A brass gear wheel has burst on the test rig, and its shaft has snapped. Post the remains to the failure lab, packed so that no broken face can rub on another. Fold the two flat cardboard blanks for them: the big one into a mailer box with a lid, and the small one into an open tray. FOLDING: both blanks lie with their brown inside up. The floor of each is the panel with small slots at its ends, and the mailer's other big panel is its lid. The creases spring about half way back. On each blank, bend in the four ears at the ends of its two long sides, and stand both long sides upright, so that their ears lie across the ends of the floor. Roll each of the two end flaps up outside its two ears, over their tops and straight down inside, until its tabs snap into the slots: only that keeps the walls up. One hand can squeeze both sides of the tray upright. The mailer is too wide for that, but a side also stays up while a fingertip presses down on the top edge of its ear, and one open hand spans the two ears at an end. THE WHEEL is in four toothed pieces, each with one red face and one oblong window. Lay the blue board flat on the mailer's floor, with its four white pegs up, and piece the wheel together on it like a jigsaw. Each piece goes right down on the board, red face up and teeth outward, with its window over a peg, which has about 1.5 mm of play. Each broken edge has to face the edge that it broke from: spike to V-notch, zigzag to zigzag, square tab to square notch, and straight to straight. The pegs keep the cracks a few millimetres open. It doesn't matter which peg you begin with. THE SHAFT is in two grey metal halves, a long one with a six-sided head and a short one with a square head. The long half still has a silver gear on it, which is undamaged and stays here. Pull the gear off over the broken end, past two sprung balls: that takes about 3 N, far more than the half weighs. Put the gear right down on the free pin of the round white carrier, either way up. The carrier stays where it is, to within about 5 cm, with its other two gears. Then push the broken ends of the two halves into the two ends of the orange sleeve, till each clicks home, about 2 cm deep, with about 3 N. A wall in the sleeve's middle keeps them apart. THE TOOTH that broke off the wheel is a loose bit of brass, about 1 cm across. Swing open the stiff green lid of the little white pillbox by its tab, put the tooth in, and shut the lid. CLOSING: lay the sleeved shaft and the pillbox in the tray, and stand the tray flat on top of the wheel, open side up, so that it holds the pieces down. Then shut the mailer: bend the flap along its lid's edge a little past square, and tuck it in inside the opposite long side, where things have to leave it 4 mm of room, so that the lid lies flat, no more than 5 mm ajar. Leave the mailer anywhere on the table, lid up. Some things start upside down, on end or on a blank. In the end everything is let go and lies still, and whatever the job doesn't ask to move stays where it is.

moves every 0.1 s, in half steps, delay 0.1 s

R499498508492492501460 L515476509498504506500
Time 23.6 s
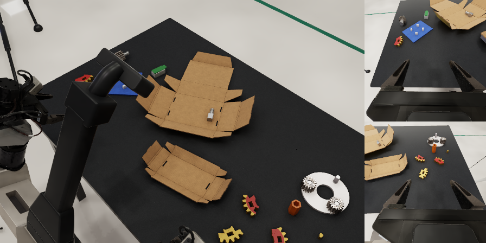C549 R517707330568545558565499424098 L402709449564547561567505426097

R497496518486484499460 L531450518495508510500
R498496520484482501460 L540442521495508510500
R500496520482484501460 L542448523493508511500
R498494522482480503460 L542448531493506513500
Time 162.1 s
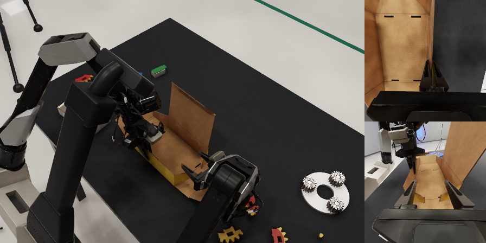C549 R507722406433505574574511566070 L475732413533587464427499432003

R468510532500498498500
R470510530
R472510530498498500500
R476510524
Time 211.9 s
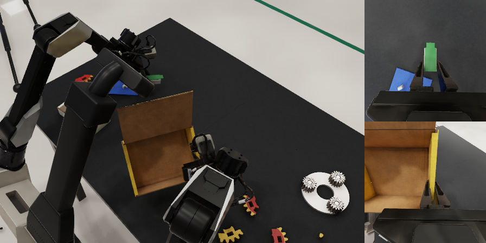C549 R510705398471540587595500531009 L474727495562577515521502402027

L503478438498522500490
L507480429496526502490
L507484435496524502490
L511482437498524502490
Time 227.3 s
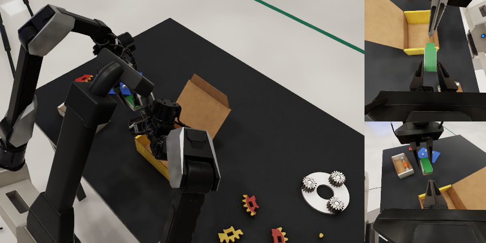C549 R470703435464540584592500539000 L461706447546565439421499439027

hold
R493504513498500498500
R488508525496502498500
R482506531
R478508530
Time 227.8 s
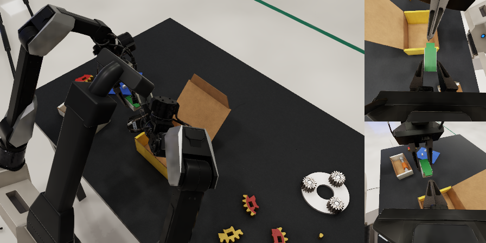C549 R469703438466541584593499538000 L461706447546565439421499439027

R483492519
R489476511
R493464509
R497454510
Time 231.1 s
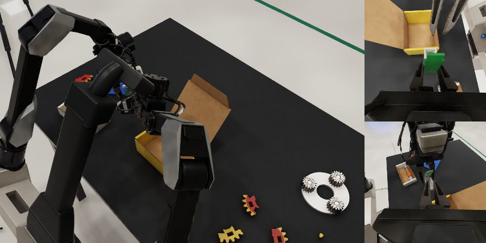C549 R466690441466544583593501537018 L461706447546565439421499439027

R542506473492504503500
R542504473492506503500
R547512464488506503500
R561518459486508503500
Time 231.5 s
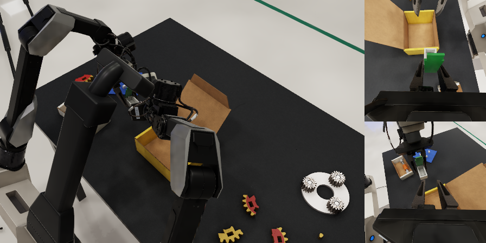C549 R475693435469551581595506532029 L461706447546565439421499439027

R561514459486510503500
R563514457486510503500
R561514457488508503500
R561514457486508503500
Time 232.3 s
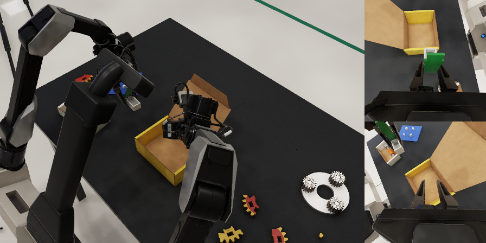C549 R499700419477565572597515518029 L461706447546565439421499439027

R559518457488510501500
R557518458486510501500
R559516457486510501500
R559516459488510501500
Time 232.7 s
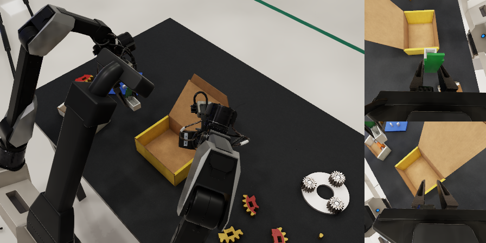C549 R511705410481572567598518508029 L461706447546565439421499439027

R561514461488510501500
R561516459488510501500
R559518461488512501500
R559518459486512501500
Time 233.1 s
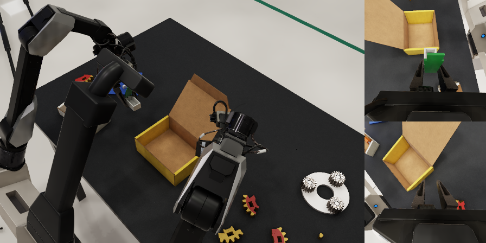C549 R523708402485577562598519499029 L461706447546565439421499439027

R559518459486510501500
R559520461488512501500
R559524461488512501500
R559524459486512501500
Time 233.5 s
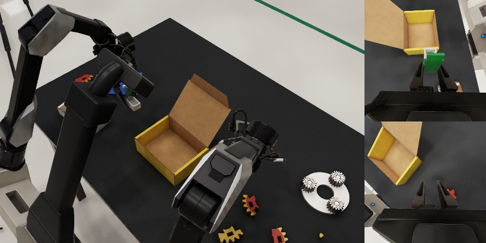C549 R534710395490582557598519490029 L461706447546565439421499439027

R559524461486512503500
R559524461488512503500
R561526459486512501500
R559526459486512501500
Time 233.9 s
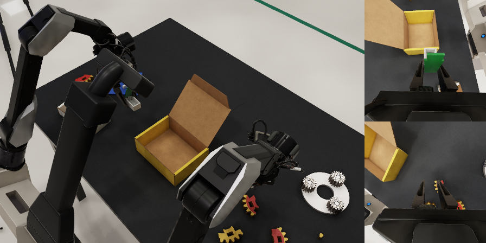C549 R547714386495587549596518479029 L461706447546565439421499439027

R559526461488512501500
R559528459488512501500
R559528459488512501500
R559528459488512501500
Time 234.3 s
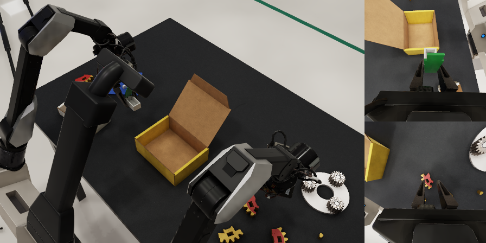C549 R559718377499591542594515469029 L461706447546565439421499439027

R559526459488512501500
R559528459488514501500
R561528459488514501500
R561528457488514501500
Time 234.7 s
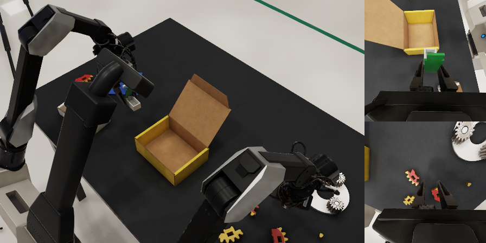C549 R570722370503594535591512460029 L461706447546565439421499439027

R561530457488512499500
R561530457488512499500
R561530455488514499500
R557528458488514499500
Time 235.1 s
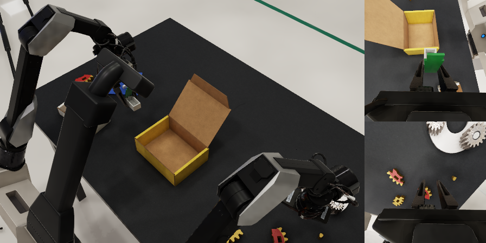C549 R582725362508596528587507451029 L461706447546565439421499439027

R536522473492508501500
R531520480494506502500
R528516478494508500500
R530518476494508498500
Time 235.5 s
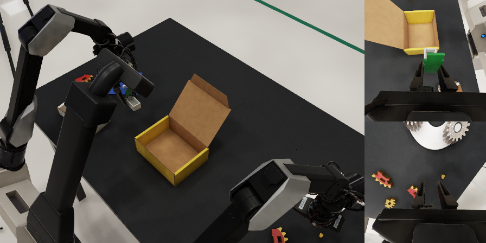C549 R590728356510597522584503446029 L461706447546565439421499439027

R523516480496506500500
R519512485
R515512487496504502500
R513512489
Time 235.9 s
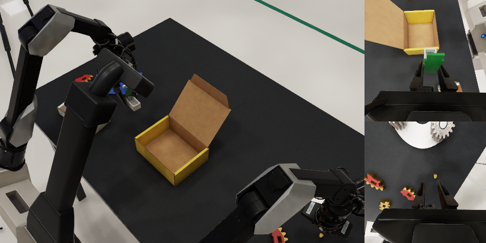C549 R594730353512597519582501443029 L461706447546565439421499439027

R513512489498504500500
R515510487
R513508489496504500500
R507508491
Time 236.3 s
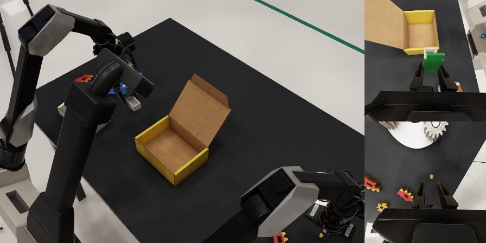C549 R596730352512598518581500441029 L461706447546565439421499439027

R502508496
R500506498
R502506498
R500506496
R500504496
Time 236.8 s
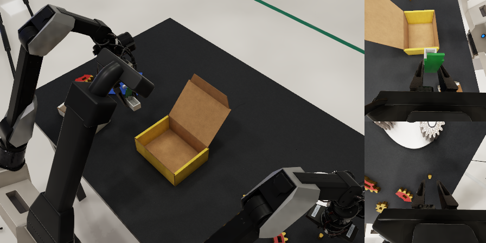C549 R597731351513598517580500440029 L461706447546565439421499439027

hold
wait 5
R500514504500498500500
R501524508
R499530508
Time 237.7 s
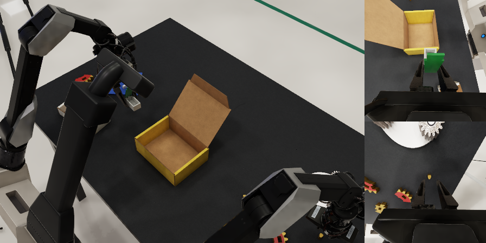C549 R597732351513598516580500440029 L461706447546565439421499439027

R496522506
R498516504
R500514504
R500516504502498500500
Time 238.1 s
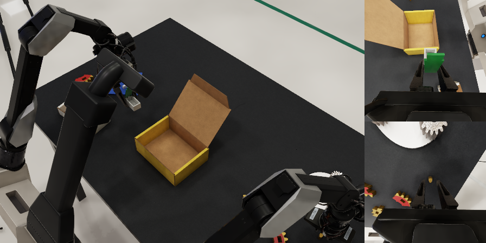C549 R597736352512598516580500441029 L461706447546565439421499439027

R500518504
R500518504
R498516504
R498510504
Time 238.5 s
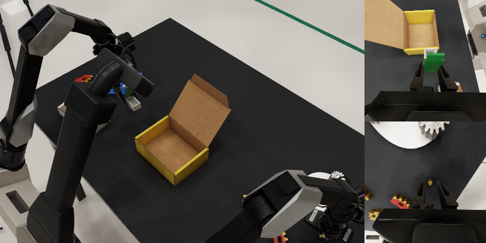C549 R598739352513598517581500441029 L461706447546565439421499439027

R498504504
R498502504
R498500504
R498500504
R498500504
hold
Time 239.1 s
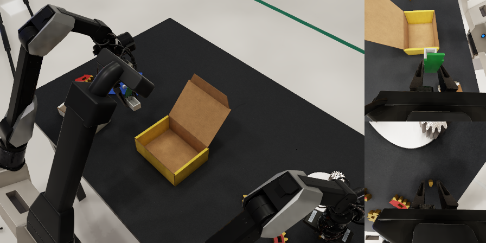C549 R598740352512598517581500441029 L461706447546565439421499439027

hold
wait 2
R500500500500500500471
R500500500500500500471
R500500500500500500485
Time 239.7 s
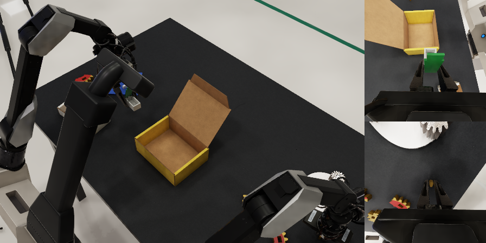C549 R597740352512598517581500441013 L461706447546565439421499439027

R500500500500500500492
R500500500500500500492
R500500500500500500492
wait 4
R473476518506492504492
R449454536512482505492
R435450545514480503492
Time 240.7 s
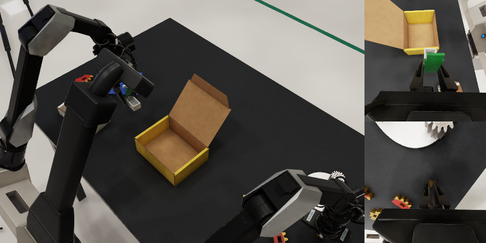C549 R594739354509598520583503444009 L461706447546565439421499439027

R439458543512484499492
R439468541510486501492
R437470541512486501492
R439470541512486501492
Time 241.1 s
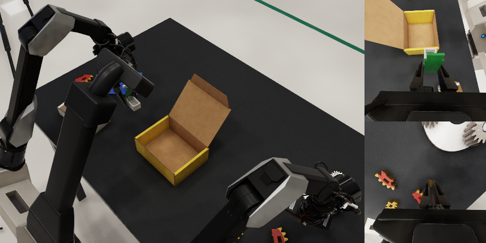C549 R582733363504596528588510453009 L461706447546565439421499439027

R439470539512486501492
R439472541512486499492
R437472539512486499492
R437472539512486501492
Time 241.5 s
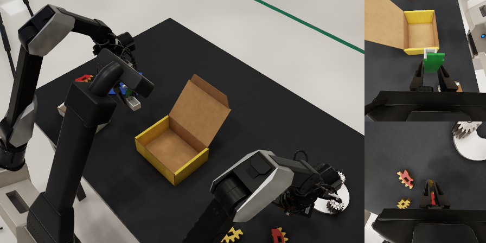C549 R571730370501594534591514462009 L461706447546565439421499439027

R441472539514486501492
R439472541514486499492
R439474539512488499492
R439472539512488499492
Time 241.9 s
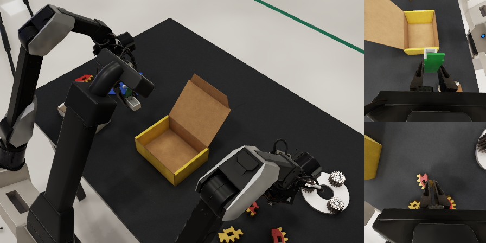C549 R557725379495590543595518473009 L461706447546565439421499439027

R441474537514488499492
R441474537514486497492
R441476537512486497492
R441474539512488499492
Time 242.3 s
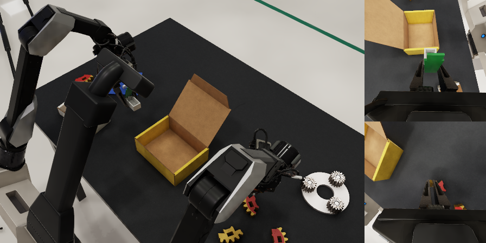C549 R545721387491586550597520484009 L461706447546565439421499439027

R441476537514488499492
R441476537514488497492
R441476537514488497492
R441476539514488499492
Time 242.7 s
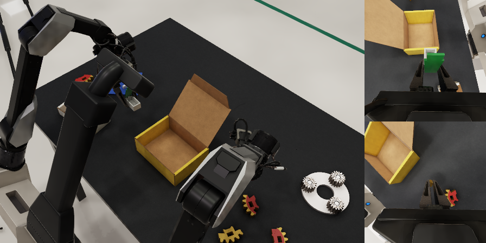C549 R533717395487581556598520494009 L461706447546565439421499439027

R441476537514488499492
R441478537514488499492
R441478537514490497492
R441478539514490497492
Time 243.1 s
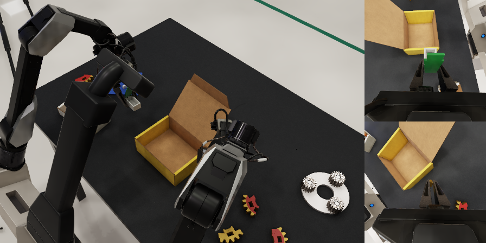C549 R522714402483577562598520503009 L461706447546565439421499439027

R439478539514488499492
R441480539514488499492
R441482537514490497492
R441484537514490497492
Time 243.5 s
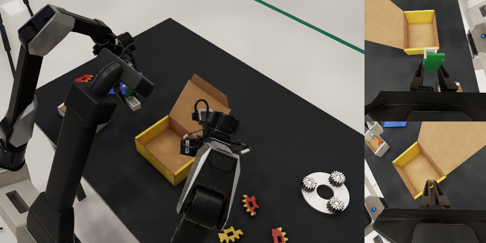C549 R509708410479569569598517513009 L461706447546565439421499439027

R439486537512488499492
R439486539512490499492
R439486541514490497492
R439484541514490497492
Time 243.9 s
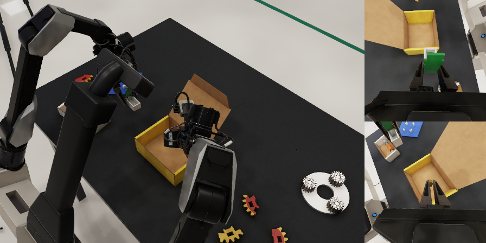C549 R498705417475564573597515520009 L461706447546565439421499439027

R439486541514490497492
R439486543514490497492
R439488541514490497492
R439488541514490495492
